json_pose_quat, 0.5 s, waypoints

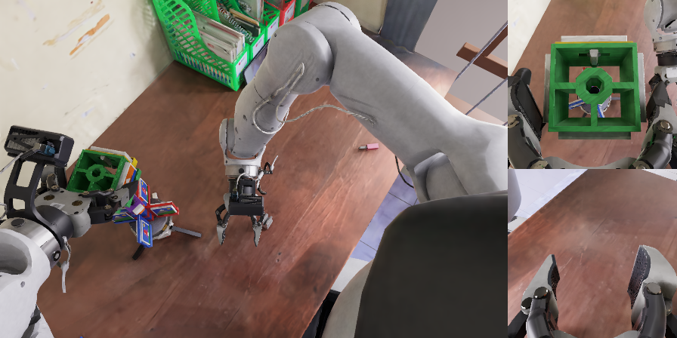R 300 -114 140, -28 91 -31, 95 31 3, 71. L 515 -101 404, 12 -77 -63, -99 -16 0, 101. Camera 229 -14 903, 12 -34 -93, -94 -34 0
{"right": {"position": [0.300, -0.114, 0.140], "rotation": [0.468, -0.470, -0.659, -0.354], "gripper": 0.071}, "left": {"position": [0.515, -0.101, 0.404], "rotation": [0.278, 0.687, -0.586, 0.327], "gripper": 0.101}}

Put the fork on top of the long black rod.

{"right": {"gripper": 0.072}, "left": {"position": [0.516, -0.100, 0.387], "rotation": [0.276, 0.688, -0.587, 0.325], "gripper": 0.062}}
